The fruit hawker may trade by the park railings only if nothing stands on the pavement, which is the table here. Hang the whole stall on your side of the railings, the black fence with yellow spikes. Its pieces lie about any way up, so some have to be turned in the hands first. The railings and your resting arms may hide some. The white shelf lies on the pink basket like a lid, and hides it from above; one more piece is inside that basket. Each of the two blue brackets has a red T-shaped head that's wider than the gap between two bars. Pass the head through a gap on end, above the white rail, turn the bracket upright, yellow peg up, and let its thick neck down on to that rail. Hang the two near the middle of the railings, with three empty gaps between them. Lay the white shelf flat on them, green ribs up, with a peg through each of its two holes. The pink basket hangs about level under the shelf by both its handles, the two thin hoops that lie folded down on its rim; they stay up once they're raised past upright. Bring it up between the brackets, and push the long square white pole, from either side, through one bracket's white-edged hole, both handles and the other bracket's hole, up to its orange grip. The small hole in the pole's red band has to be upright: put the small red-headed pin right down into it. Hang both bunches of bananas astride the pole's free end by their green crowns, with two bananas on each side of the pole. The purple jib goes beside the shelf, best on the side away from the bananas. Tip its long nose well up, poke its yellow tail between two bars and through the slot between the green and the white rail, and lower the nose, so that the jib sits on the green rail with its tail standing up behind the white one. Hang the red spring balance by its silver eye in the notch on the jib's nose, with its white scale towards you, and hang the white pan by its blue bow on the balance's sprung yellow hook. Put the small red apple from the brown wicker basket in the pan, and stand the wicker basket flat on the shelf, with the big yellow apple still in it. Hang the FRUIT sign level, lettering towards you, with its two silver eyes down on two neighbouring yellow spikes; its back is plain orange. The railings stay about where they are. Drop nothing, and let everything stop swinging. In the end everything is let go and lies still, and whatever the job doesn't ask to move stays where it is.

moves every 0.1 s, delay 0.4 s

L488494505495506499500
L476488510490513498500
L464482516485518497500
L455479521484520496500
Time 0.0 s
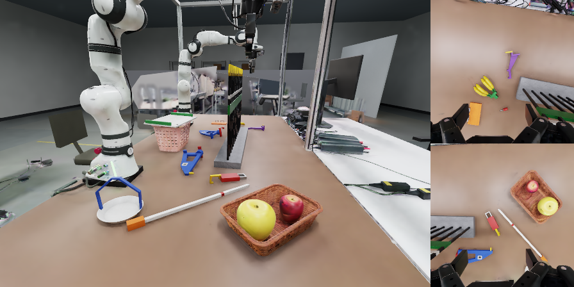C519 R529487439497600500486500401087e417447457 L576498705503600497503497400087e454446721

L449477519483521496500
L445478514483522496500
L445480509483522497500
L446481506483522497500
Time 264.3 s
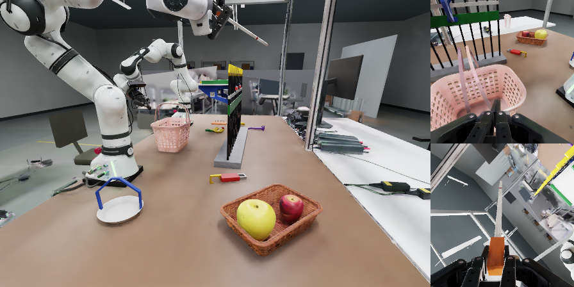C519 R505440493535486593441574533024e361454431 L396551568572551453445500417000e408454682

hold
hold
R497503495496501493490
R495506489492501485490
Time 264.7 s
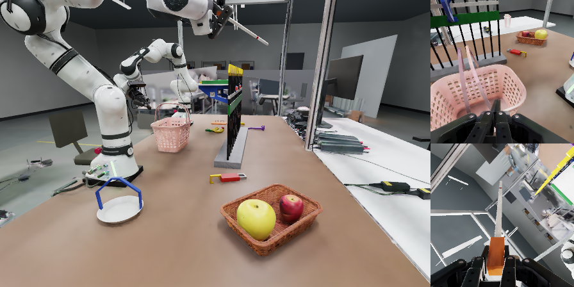C519 R505439493535485593442574534024e362454431 L396551568572551453445500417000e408454682

R492511484489501480490
R490516481487500478490
R488518479487500477490
R487519480487500476490
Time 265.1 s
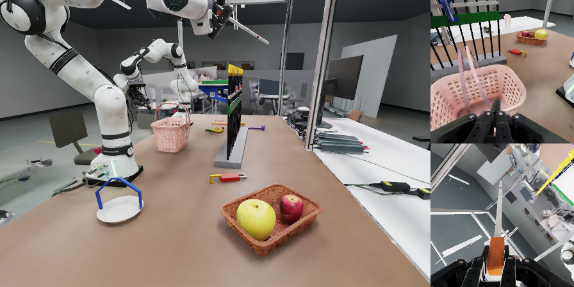C519 R505439492535485593446578533024e361454432 L396551568572551453445500417000e408454682

R485521480486499476490
R484523480486499476490
R483525480486499476490
R482527480486499476490
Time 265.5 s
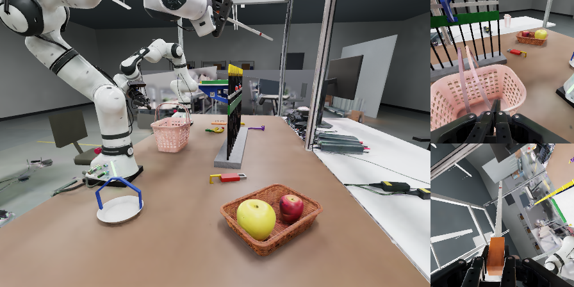C519 R503443487533488594466591523024e361454431 L396551568572551453445500417000e408454682

R481530481486498476490
R480533481486497476490
R479535481487497475490
R479536482487497475490
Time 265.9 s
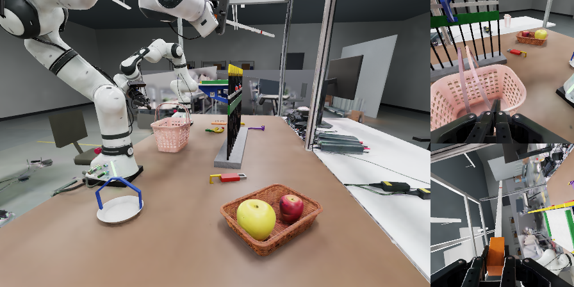C519 R501448481532494595490599510024e359456429 L396551568572551453445500417000e408454682

R478537482487496475490
R478538482486496476490
R477539482486496476490
R477540482486495476490
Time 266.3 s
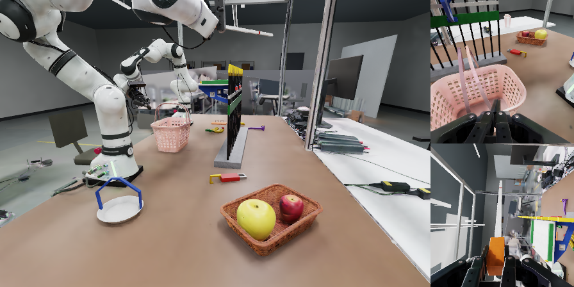C519 R497456474530499595515599496024e358457427 L396551568572551453445500417000e408454682

R477541482487495476490
R477542482487494476490
R477544482487494476490
R477545482486493475490
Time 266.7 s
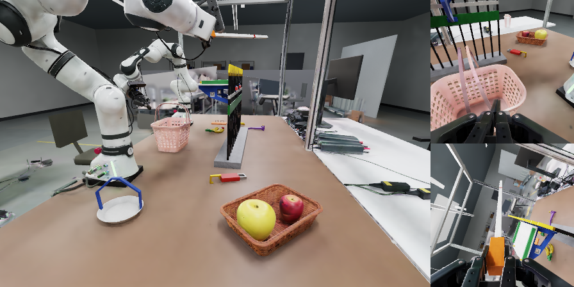C519 R493466467528506596538591483024e355460425 L396551568572551453445500417000e408454682

R477546483486492475490
R478546483486492475490
R478546484487492476490
R479546485488491477490
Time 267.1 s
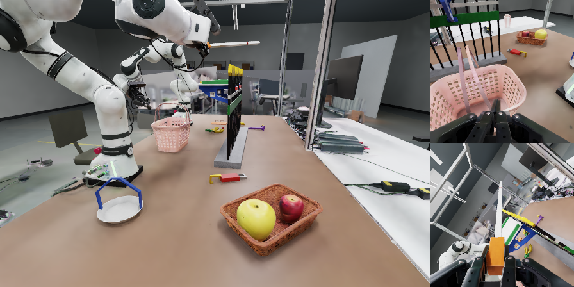C519 R489478460527514595558576473024e353463422 L396551568572551453445500417000e408454682

R482535491491492483490
R483535491491492483490
R483538490490491482490
R485533493491492484490
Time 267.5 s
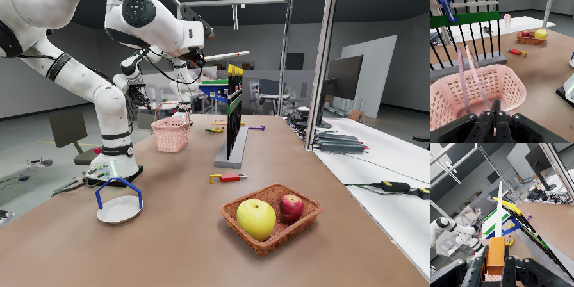C519 R484490454525521594574559467024e351466420 L396551568572551453445500417000e408454682

R485535492492491484490
R484539491490490482490e491527479
R486536493492490485490
R486537493492489484490
